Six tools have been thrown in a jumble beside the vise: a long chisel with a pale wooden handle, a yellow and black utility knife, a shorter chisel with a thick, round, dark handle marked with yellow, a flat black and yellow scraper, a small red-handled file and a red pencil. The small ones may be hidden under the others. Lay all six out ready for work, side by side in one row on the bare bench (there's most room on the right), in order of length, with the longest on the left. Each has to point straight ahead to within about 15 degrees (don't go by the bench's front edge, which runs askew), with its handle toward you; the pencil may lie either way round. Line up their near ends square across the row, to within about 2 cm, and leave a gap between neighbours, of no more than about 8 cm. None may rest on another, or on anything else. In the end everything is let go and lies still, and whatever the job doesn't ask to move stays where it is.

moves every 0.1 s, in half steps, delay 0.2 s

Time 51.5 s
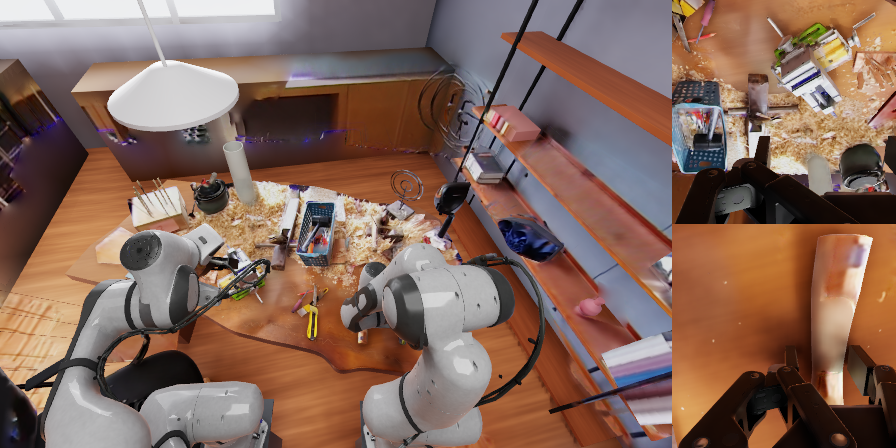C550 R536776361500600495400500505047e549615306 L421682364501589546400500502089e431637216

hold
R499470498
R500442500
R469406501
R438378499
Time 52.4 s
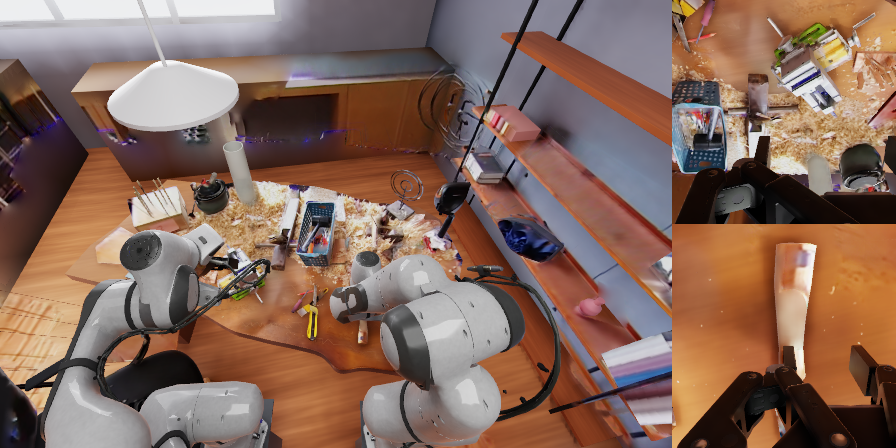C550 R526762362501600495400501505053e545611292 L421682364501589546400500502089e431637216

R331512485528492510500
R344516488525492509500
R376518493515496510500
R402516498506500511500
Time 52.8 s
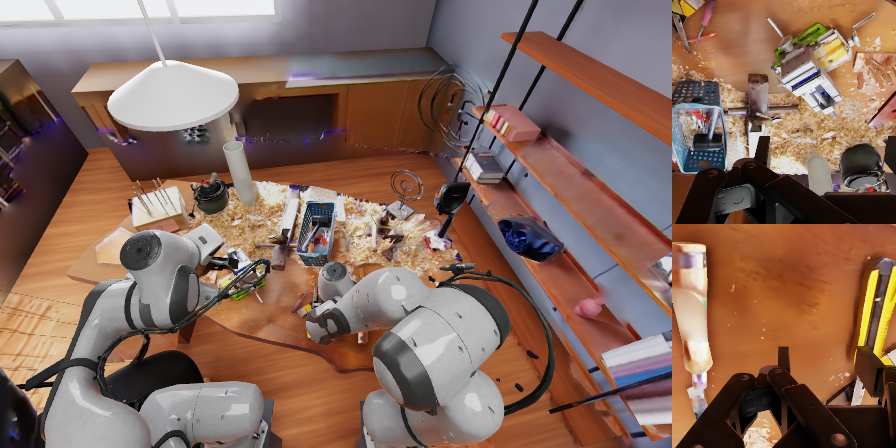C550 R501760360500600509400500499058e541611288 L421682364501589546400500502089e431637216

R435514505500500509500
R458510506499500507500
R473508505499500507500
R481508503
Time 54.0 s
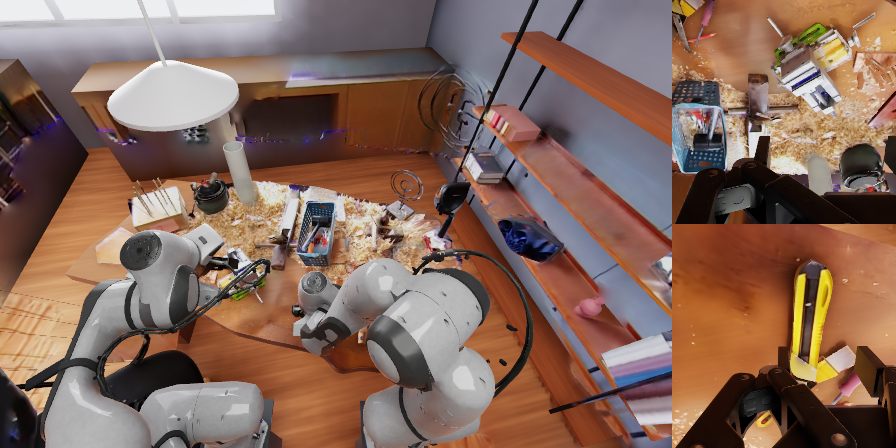C550 R486762359495599514400495498058e539612296 L421682364501589546400500502089e431637216

hold
R502518499496506497500
R502536499491512496500
R501556497486510494500
R501570497480508492500
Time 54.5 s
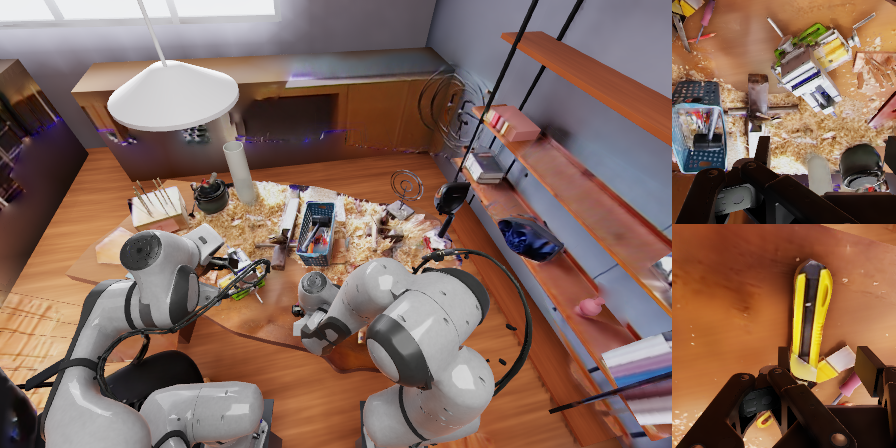C550 R486763359495599514400495500058e539613299 L421682364501589546400500502089e431637216

R499572498480504492500
R498568501480504492500
R498556501486502494500
R498542501487502493500
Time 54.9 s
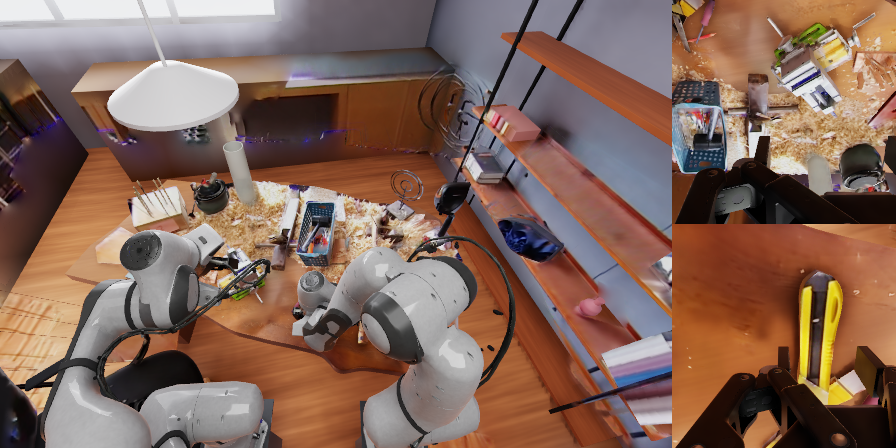C550 R486772358498600505400498503058e538617308 L421682364501589546400500502089e431637216

R498526501493500495500
R498512501495500496500
hold
R504500500
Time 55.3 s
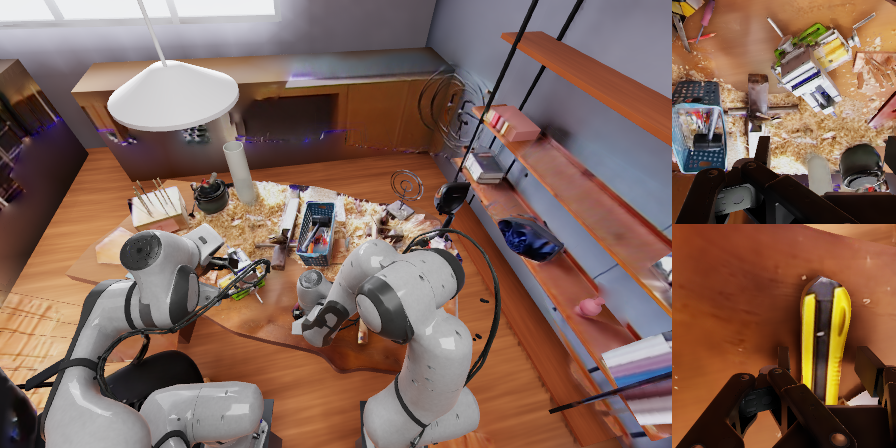C550 R485778358498600501400498503058e537621315 L421682364501589546400500502089e431637216

R504498500
R506498499
R504498500
hold
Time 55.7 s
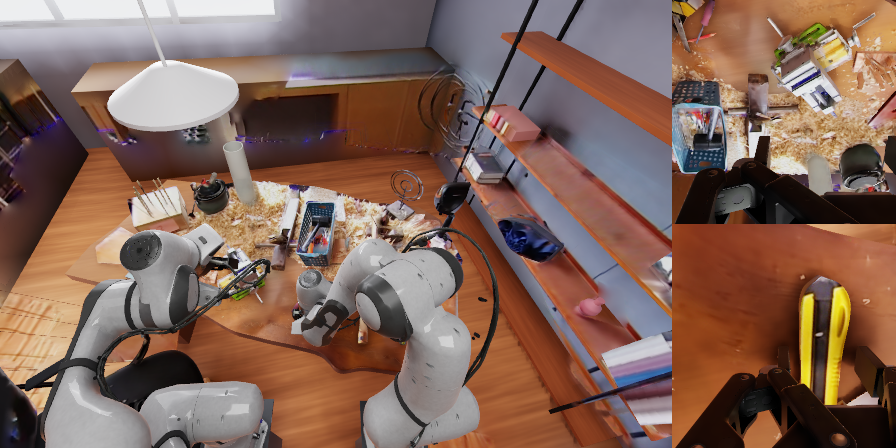C550 R486778358499600500400499503058e537621316 L421682364501589546400500502089e431637216

hold
hold
hold
R500498500500500500460
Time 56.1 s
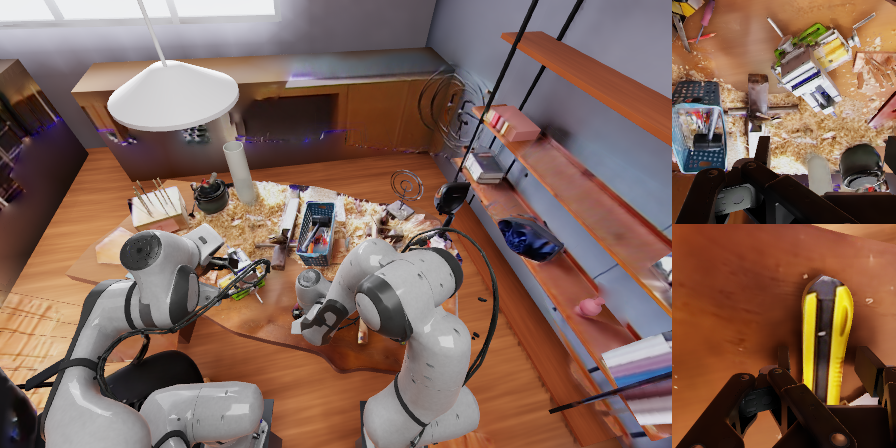C550 R486778358500600500400500503058e537621316 L421682364501589546400500502089e431637216

R500498500500500500460
R500498500500500500460
R500498500500500500460
R499498498500500500468
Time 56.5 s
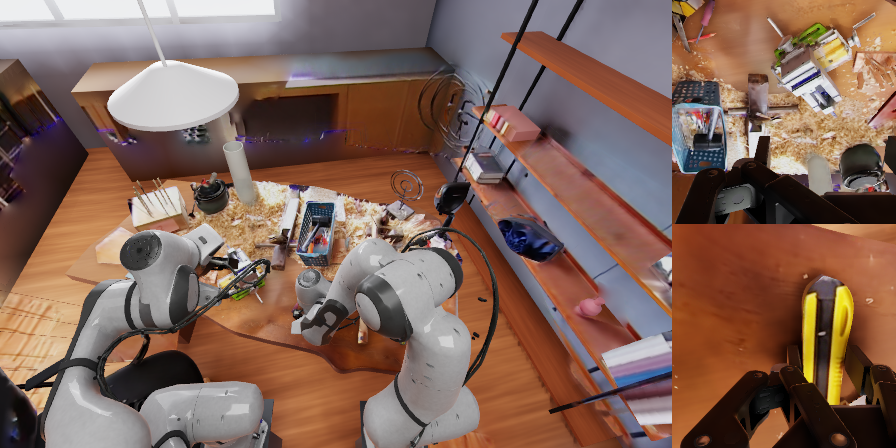C550 R486778359500600500400500503033e537621316 L421682364501589546400500502089e431637216

R499498498500500500471
R499498498500500500471
R500498500500500500471
hold
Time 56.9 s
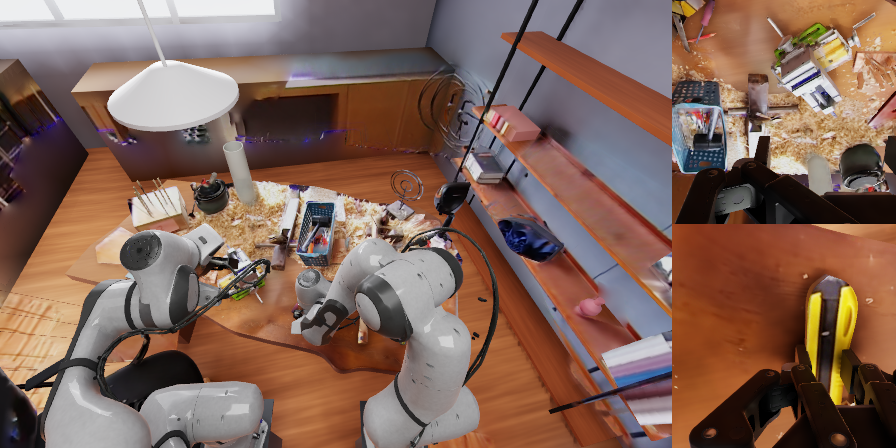C550 R486778358500600500400500503030e537620314 L421682364501589546400500502089e431637216

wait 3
R500468500
R502438499
R540410499501500497490
R585392498502496495490
R643420492502492490490
R683452486503490489490
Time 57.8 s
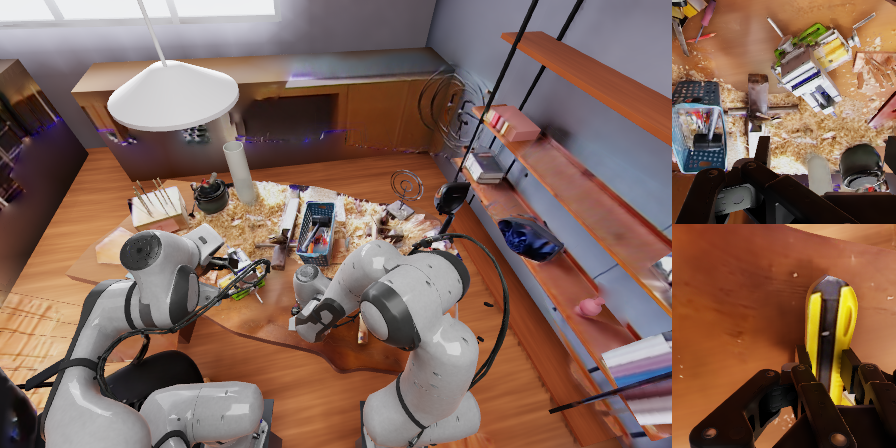C550 R487769359501600498400501505030e539617307 L421682364501589546400500502089e431637216

R701482482504488491490
R702498479503488496490
R697502483502488504490
R690502487505488509490
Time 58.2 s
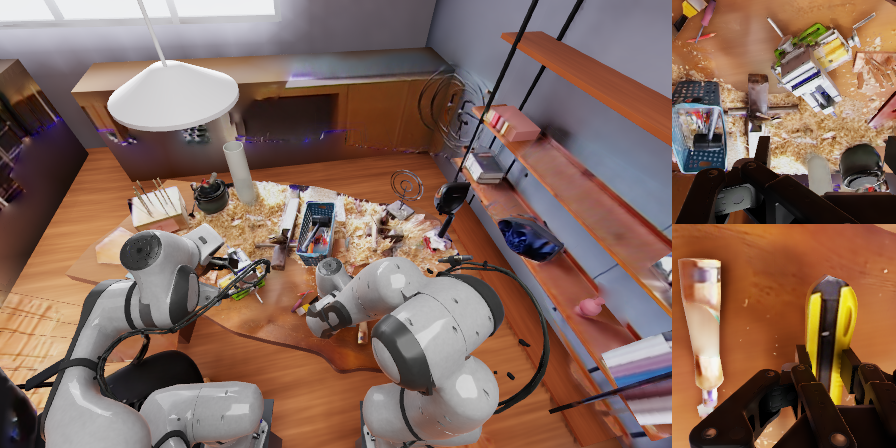C550 R510763358506600498400506501030e542611293 L421682364501589546400500502089e431637216

R679502491506490511490
R668502492507490510490
R630502494506492508490
R597502496507494505490
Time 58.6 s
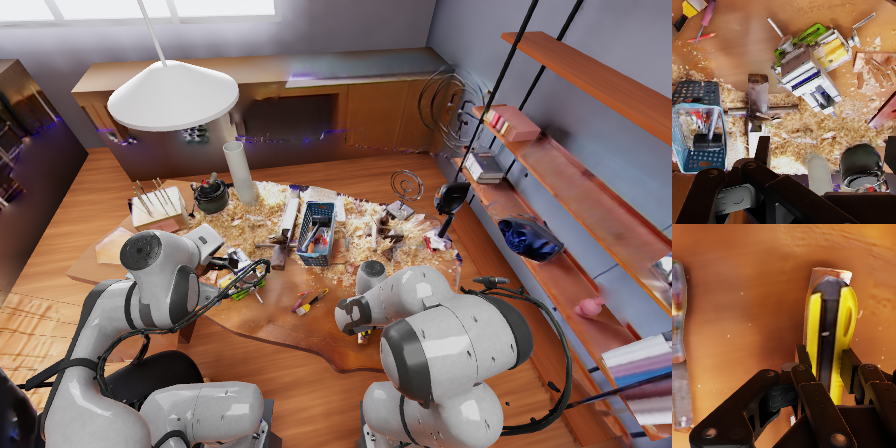C550 R538764356504600497400504497030e545610286 L421682364501589546400500502089e431637216

R554500499506496503490
R525500500505496502490
R510500502505496502490
R508498502505496502490
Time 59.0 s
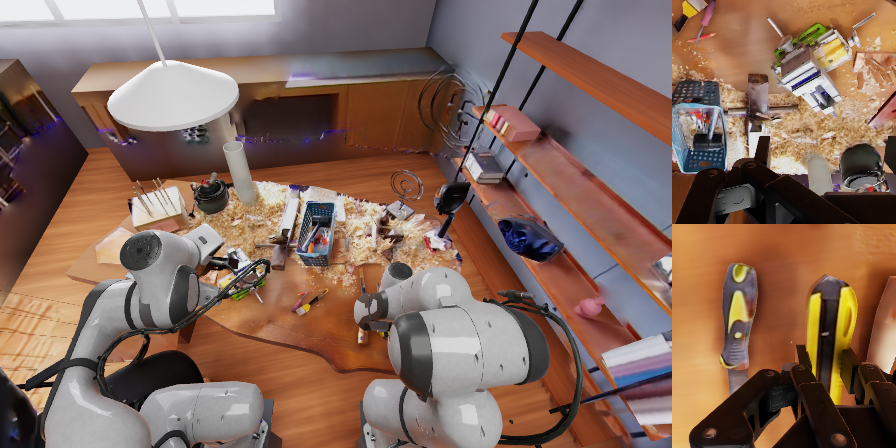C550 R553764355502600497400502496030e549609285 L421682364501589546400500502089e431637216

R508500502505496502490
R508500502505498502490
R507500501
R507500501
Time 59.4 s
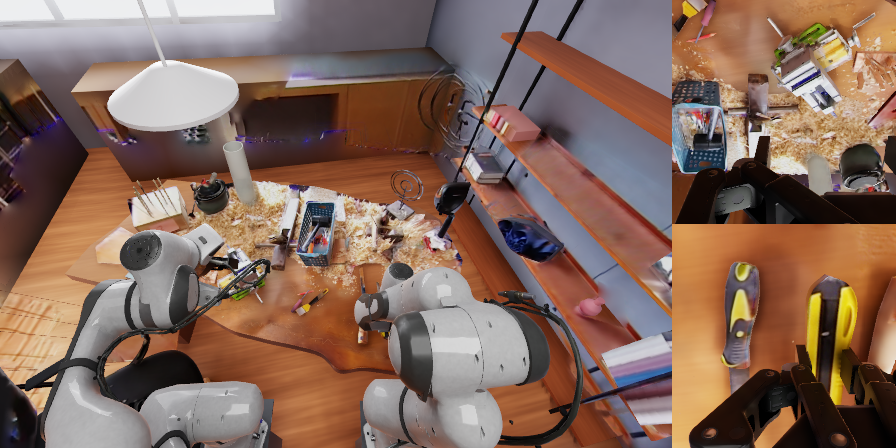C550 R553764355502600498400502494030e549609285 L421682364501589546400500502089e431637216

R504500500
hold
hold
hold
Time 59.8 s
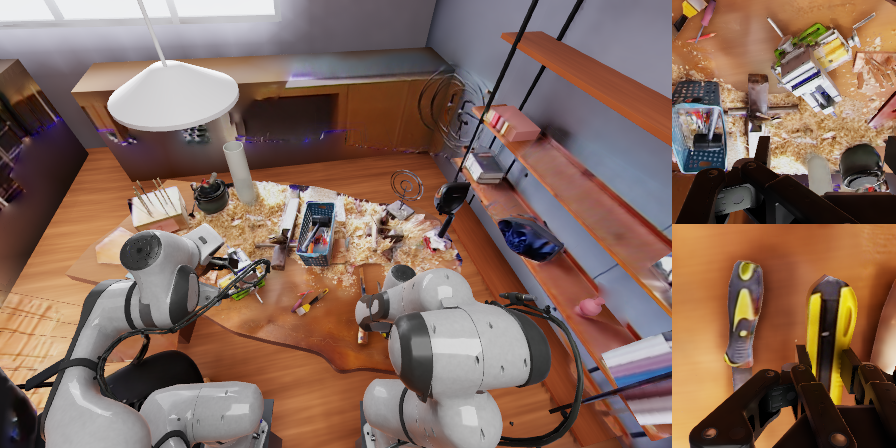C550 R554764355501600500400501494030e549609285 L421682364501589546400500502089e431637216

hold
R498524501500508500490
R498548501498516501490
R497566499498516501490
R493578499496510502490
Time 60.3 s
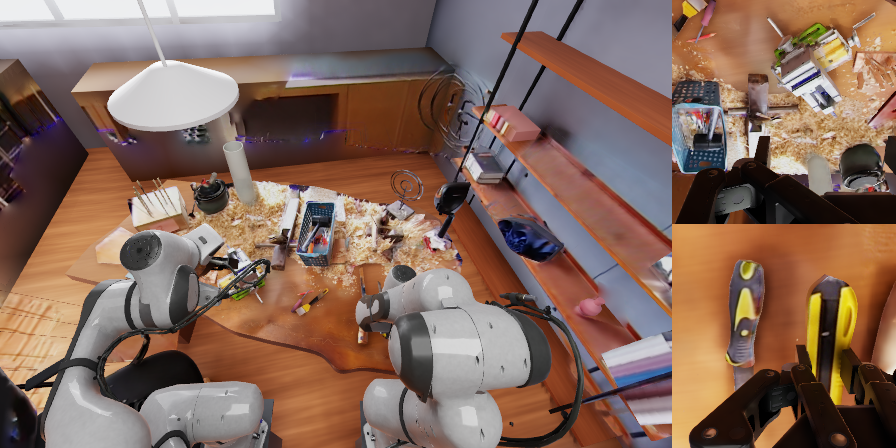C550 R554765355501600501400501496030e549610286 L421682364501589546400500502089e431637216

R489572501495506503490
R488562504495504503490
R491544509495502503490
R492528511
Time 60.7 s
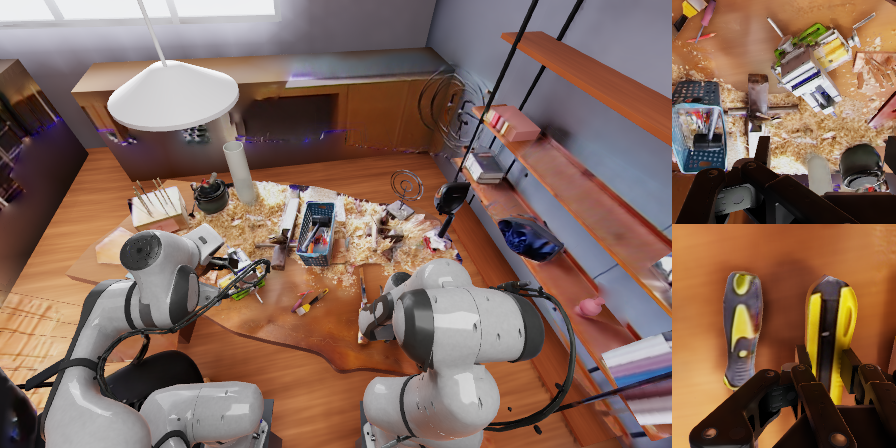C550 R554773353501600500400501500030e552612296 L421682364501589546400500502089e431637216

R492518511
R492514511
R493512508498502501514
R493512508498502501514
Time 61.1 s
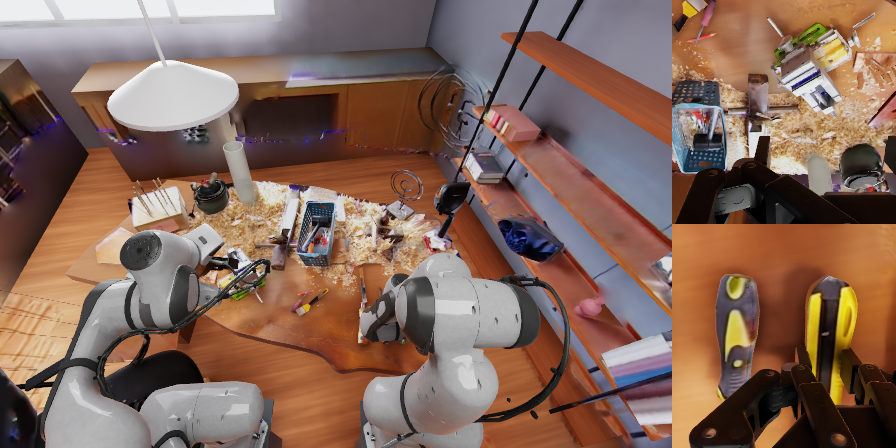C550 R554775354500600500400500500030e554613301 L421682364501589546400500502089e431637216

R494512506498502501514
R496510505498502501506
R498506501
hold
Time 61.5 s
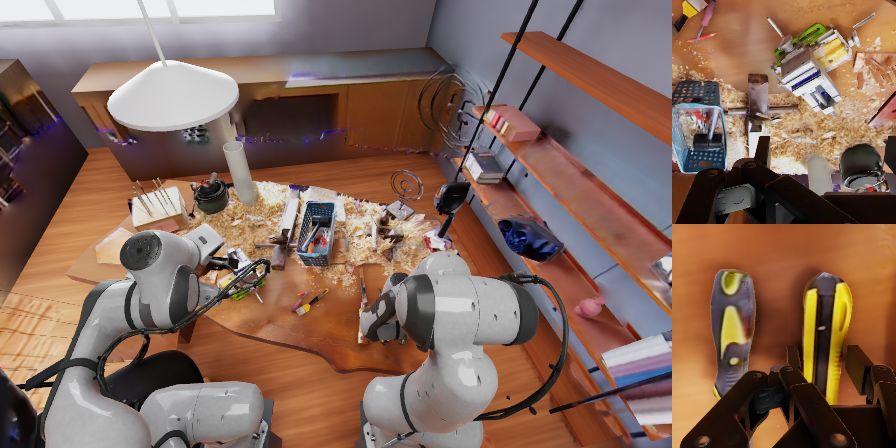C550 R554776355500600499400500501044e555614302 L421682364501589546400500502089e431637216

hold
hold
hold
hold
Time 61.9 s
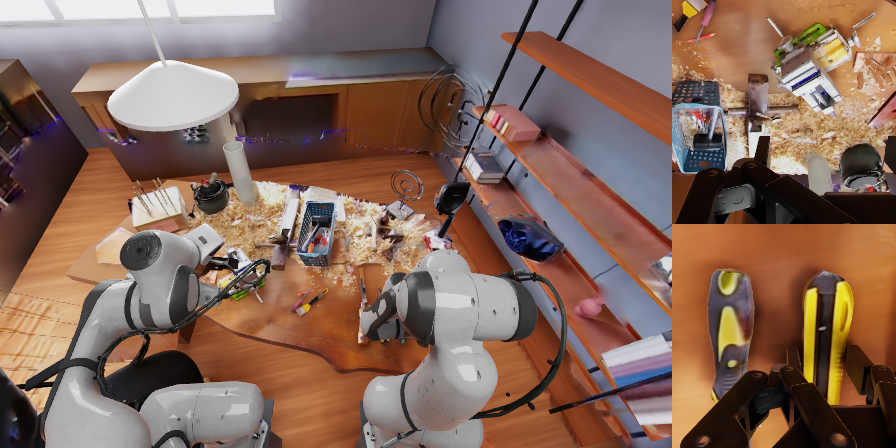C550 R554777355500600498400500502044e555614303 L421682364501589546400500502089e431637216

hold
R499468498
R499438498
R480402506503472501500
R461374512505442502500
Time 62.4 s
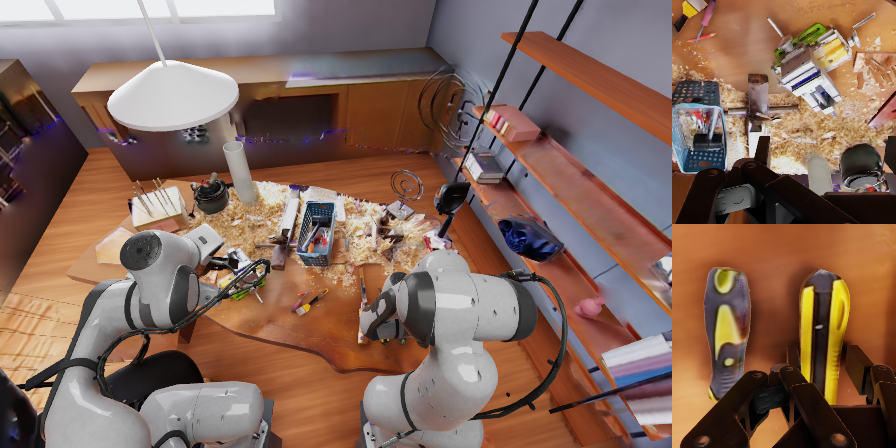C550 R553776356499600499400499503044e553613300 L421682364501589546400500502089e431637216

R429392520508410502500
R403422527511390503500
R390458527511376503500
R387486526508370502500
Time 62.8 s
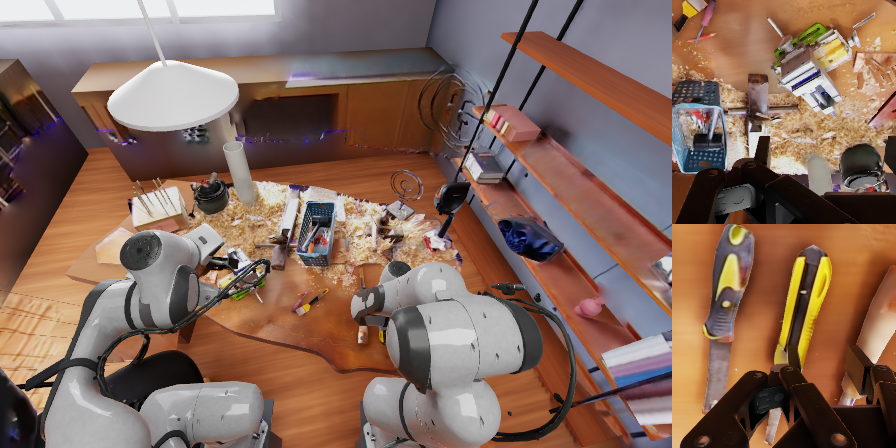C550 R546762361499600503406500467044e548610287 L421682364501589546400500502089e431637216

R393500530506368499500
R397506537508368498500
R399510540510366493500
R400514542510366490500
